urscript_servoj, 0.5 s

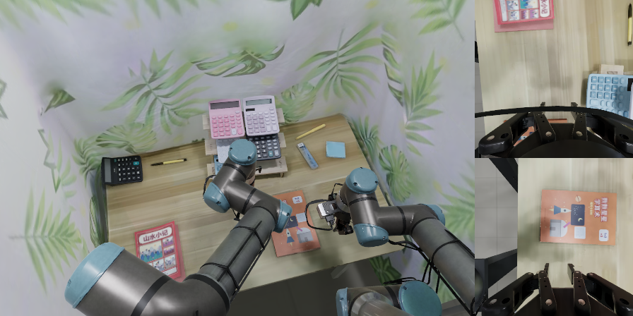R joints 79 -109 144 -125 -90 80, 303 -225 74, 0 1 -100, 100 -1 0, 42. L joints 46 -81 114 -123 -90 51, 450 55 106, 1 0 -100, 100 -9 1, 58. Camera -23 191 1201, 50 -13 -86, -25 -97 0
servoj([1.3845, -1.9074, 2.5095, -2.1750, -1.5665, 1.3957]) # right
rq_move(133) # right
servoj([0.8034, -1.4164, 1.9810, -2.1406, -1.5677, 0.8904]) # left
rq_move(86) # left

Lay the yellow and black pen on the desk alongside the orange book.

servoj([1.3457, -1.9303, 2.4731, -2.1153, -1.5664, 1.3014]) # right
rq_move(134) # right
servoj([0.8488, -1.4724, 1.9501, -2.0548, -1.5684, 0.9359]) # left
rq_move(85) # left
